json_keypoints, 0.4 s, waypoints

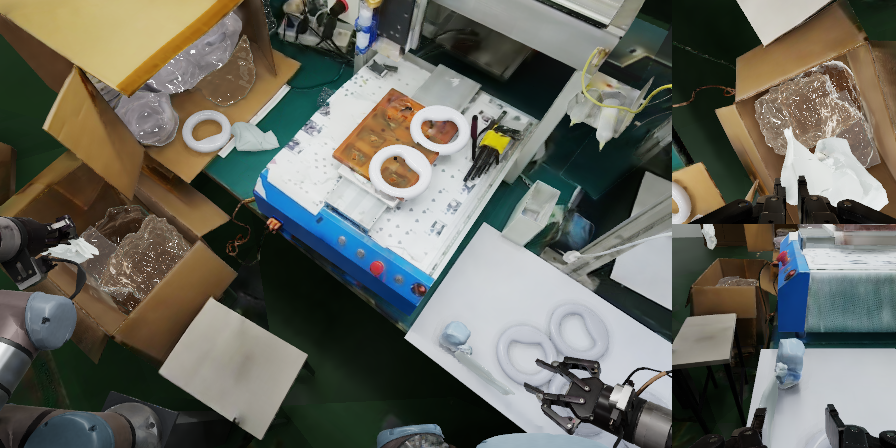R 351 -461 133, 26 74 -62, 94 -34 -1, 49. L 340 519 209, 38 11 -92, -69 70 -20, 11. Camera 186 -100 994, 39 11 -91, 28 -96 0
{"right": {"points": [319.4, -550.5, 206.6, 318.2, -449.7, 132.8, 383.6, -473.2, 132.4]}, "left": {"points": [293.9, 505.4, 319.4, 329.3, 529.7, 206.2, 350.9, 507.7, 212.6]}}

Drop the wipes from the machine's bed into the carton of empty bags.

{"right": {"points": [319.3, -550.2, 206.5, 318.2, -449.6, 132.7, 383.4, -472.9, 132.3]}, "left": {"points": [281.5, 509.0, 311.3, 320.5, 530.5, 199.4, 334.4, 516.6, 203.4]}}
